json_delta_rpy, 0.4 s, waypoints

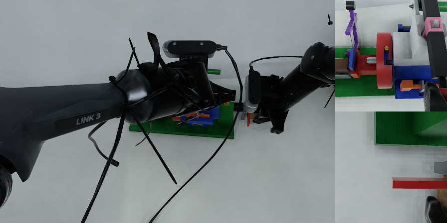R 458 -176 34, 28 30 -91, 96 -15 25, 15. L 406 -18 157, 70 -11 -70, -15 -99 1, 14. Camera -12 20 547, 69 4 -72, 0 -100 -5

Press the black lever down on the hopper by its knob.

{"right": {"position": {"x": -0.7, "y": 0.1, "z": -0.1}, "rotation": {"roll": 0.0, "pitch": -0.1, "yaw": 0.0}, "grip": 0.09}, "left": {"position": {"x": -0.1, "y": 0.1, "z": 0.0}, "grip": 0.08}}
